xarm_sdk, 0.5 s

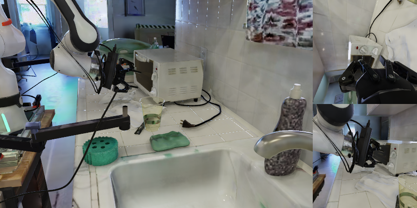R 523 -24 133, 90 25 -35, -29 -24 -92, 60. Camera 366 -1060 429, 21 91 -36, 97 -22 0
arm.set_servo_cartesian([523.2, -23.5, 132.9, -110.7, -8.5, -71.5])
arm.set_gripper_position(585)

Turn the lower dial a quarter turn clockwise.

arm.set_servo_cartesian([516.6, -23.1, 136.5, -111.2, -8.1, -71.1])
arm.set_gripper_position(578)
